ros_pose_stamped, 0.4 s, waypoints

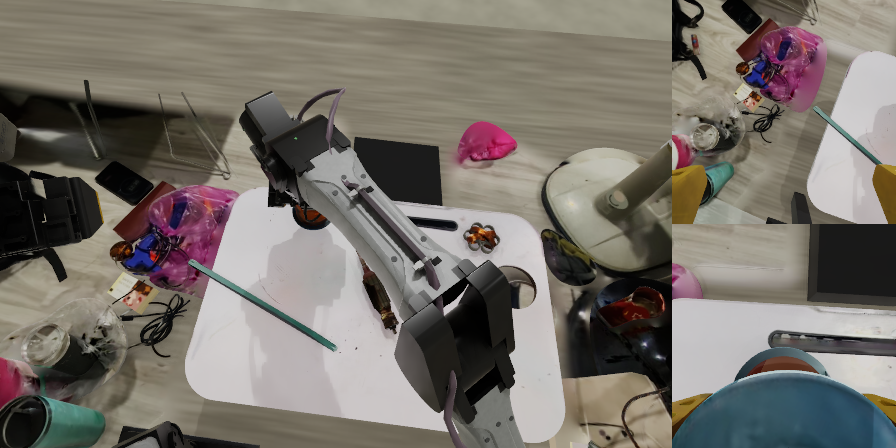R 422 93 111, 37 0 -93, 7 -100 3, 75. L 240 356 312, 44 15 -89, 33 -94 1, 94. Camera 90 15 696, 43 5 -90, 12 -99 0
right_pose: {position: {x: 0.4220, y: 0.0935, z: 0.1112}, orientation: {x: 0.981, y: 0.036, z: 0.189, w: 0.009}}
right_gripper: {position: 0.0753}
left_pose: {position: {x: 0.2395, y: 0.3563, z: 0.3119}, orientation: {x: -0.958, y: -0.163, z: -0.234, w: 0.036}}
left_gripper: {position: 0.0940}

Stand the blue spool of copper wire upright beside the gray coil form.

right_pose: {position: {x: 0.3932, y: -0.0058, z: 0.1932}, orientation: {x: 0.978, y: 0.052, z: 0.200, w: -0.008}}
right_gripper: {position: 0.0347}
left_pose: {position: {x: 0.2397, y: 0.3564, z: 0.3118}, orientation: {x: -0.958, y: -0.162, z: -0.234, w: 0.035}}
